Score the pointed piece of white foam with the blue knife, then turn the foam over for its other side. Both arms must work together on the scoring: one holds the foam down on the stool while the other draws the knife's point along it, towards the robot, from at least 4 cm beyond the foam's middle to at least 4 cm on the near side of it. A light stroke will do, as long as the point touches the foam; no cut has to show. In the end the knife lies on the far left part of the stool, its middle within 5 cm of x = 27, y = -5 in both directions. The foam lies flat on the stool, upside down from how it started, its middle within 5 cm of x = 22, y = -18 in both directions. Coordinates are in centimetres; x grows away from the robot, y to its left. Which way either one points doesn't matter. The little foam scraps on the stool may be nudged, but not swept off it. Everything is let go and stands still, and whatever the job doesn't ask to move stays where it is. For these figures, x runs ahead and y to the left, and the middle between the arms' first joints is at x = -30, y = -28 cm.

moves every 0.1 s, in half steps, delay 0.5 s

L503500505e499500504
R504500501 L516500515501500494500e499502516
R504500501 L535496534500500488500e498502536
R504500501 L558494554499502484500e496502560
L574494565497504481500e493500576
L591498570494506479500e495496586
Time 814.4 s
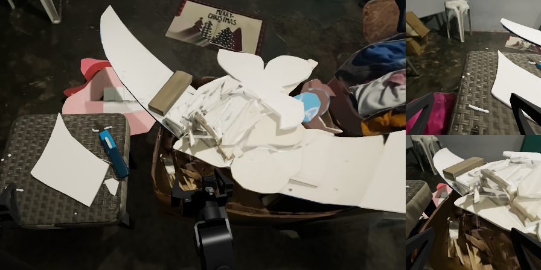C563 R517643294483537592598500518099e549638178 L405639278485535592598497517099e414639159

L608498571492508478500e498492597
L620498571489508480500e498484607
L625500564485508483500e499476613
L626502556480510488500e502470616
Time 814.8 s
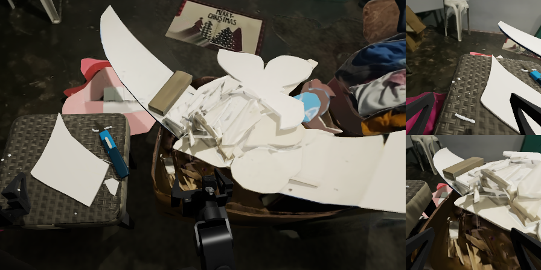C563 R517643294483537592598500518099e549638178 L411637285487536592598488519099e413639166

L620504545479510492500e505462614
L610508533478506496500e505454612
L594514522475504504500e506448607
L579514515476504508500e509444601
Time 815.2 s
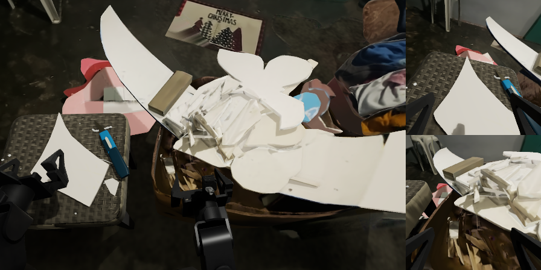C563 R517643294483537592598500518099e549638178 L429636298495544590595474518099e412636185

L561514510480498511500e509442591
L540516505481496515500e511442581
L526514502483496517500e511444569
L510510502487492516500e510450559
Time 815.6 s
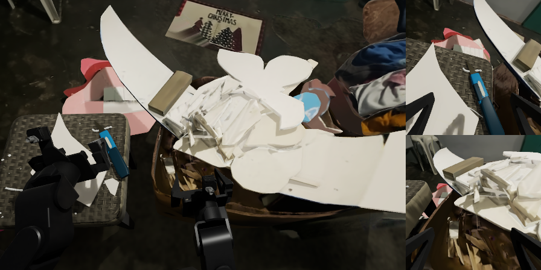C563 R517643294483537592598500518099e549638178 L453637305501560580593471521099e411627209

L506506501491492515500e510458546
L504504501494496511500e511468532
L504504501497498508500e507480519
Le507492509
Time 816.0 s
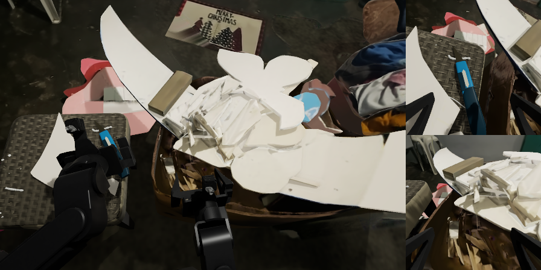C563 R517643294483537592598500518099e549638178 L461639306495570571594479527099e412618223

hold
L504502503
L504502503
hold
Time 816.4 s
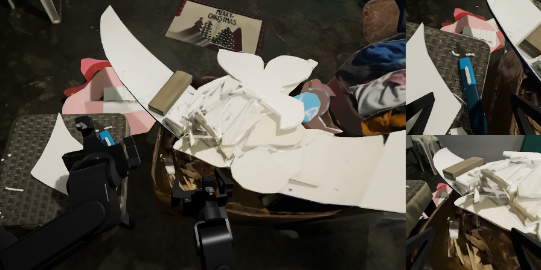C563 R517643294483537592598500518099e549638178 L461640305486574566594488532099e413610232

hold
hold
hold
hold
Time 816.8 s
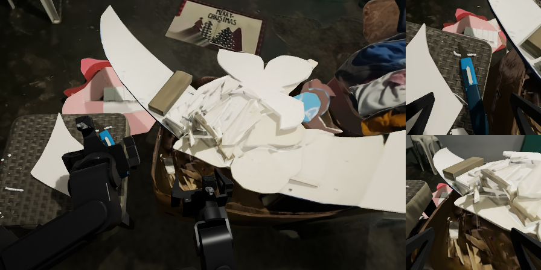C563 R517643294483536592598500518099e549638178 L461640305486574566594489533099e413609232

hold
L496520511500490500460
L492538523500480500460
L494540513494482497471
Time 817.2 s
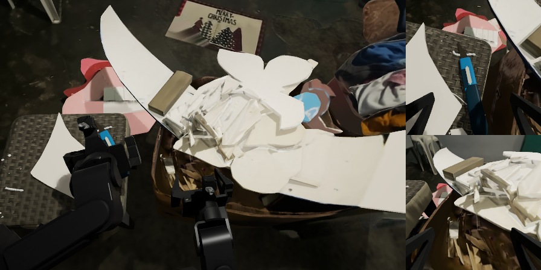C563 R517643294483536592598500518099e549638178 L461640305486574566594489533099e415609233

L491550503490486496492
L486544508496486497500
L489544506494484497500
L496542499494488497500
L494534501496490497500
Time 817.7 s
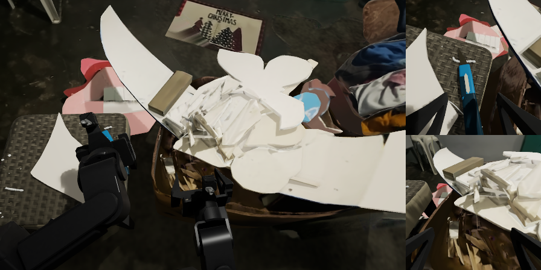C563 R517643294483536592598500518099e549638178 L462643309480572566591489539054e419611232

L492532497494494497500
L495530495494496497500
L495528495
L499530494
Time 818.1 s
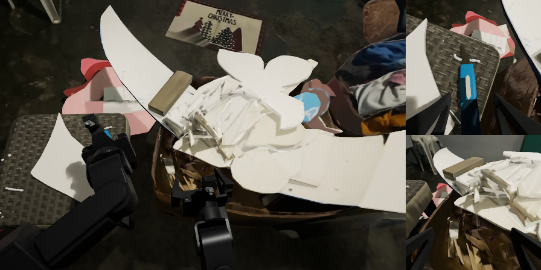C563 R517643294483536592598500518099e549638178 L460648312475572565588489546055e424613231

L497530493
L497524493
L495516491
L497512491
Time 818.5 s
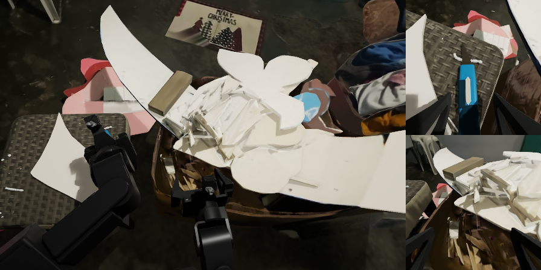C563 R517643294483536592598500518099e549638178 L459652313473572564587490548055e427614230

L499510492
L499510494
L499510494
L499508494
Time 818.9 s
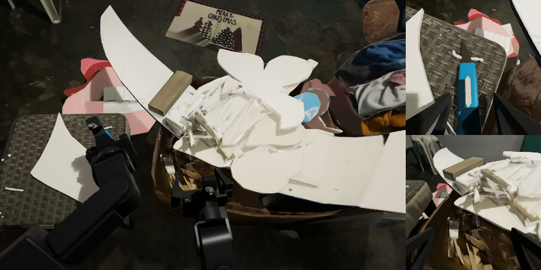C563 R517643294483536592598500518099e549638178 L459654314473573563587490548055e428615230

L498504498
hold
hold
hold
hold
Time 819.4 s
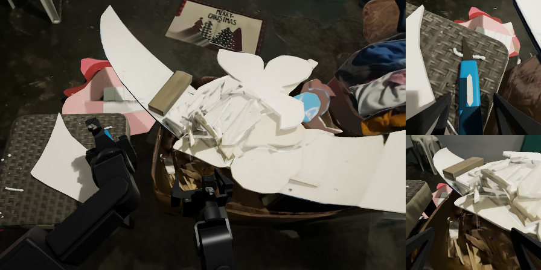C563 R517643294483536592598500518099e549638178 L459655313473574562587490549055e428615229

L500500500500500500460
L500500500500500500460
L500500500500500500460
L500500500500500500474
L500500500500500500474
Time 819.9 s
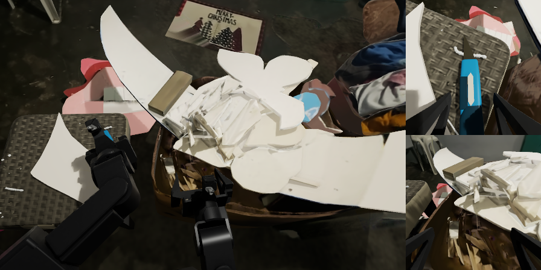C563 R517643294483536592598500518099e549638178 L459655313474574562586489549055e428615229

L500500500500500500474
hold
hold
hold
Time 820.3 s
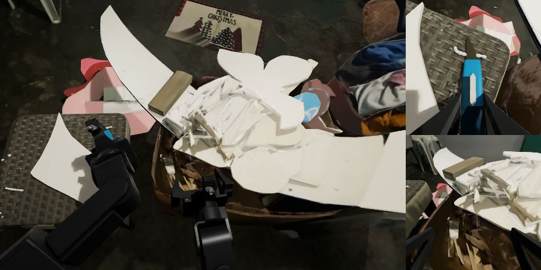C563 R517643294483536592598500518099e549638178 L459655313474574562586489549027e428615229

hold
R500500500500500500460 L496474497499500492490
R500500500500500500460 L495448495501500484490
R500500500500500500460 L483426495504500474490
R500500500500500500460 L466416494507500469490
R480500499496490497471 L464426496510500465490
R460498497494482497487 L468446495510498463490
R439492500493472495500 L472472485504498462490
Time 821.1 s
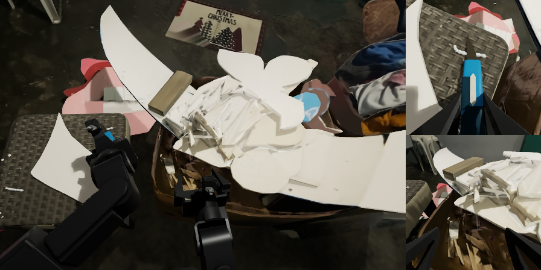C563 R517643294483536592598500518065e549638178 L461653310479578560585485550027e425615228

R431486502493466493500 L470486477502498462490
R428482506495466493500 L457482480504496462490
R428486504493466493500 L454478482504496462490
R425492501491466492500 L454480482504496464490
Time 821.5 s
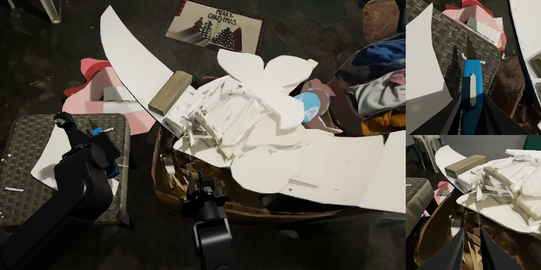C563 R514644293480539590598500522020e550638178 L455643309495579561580467550027e416616226

R428490504491466492500 L454480482504496464490
R427492502491466492500 L455482480502496464490
R430492504493466493500 L453482480502496466490
R429498502491466492500 L452482482504496466490
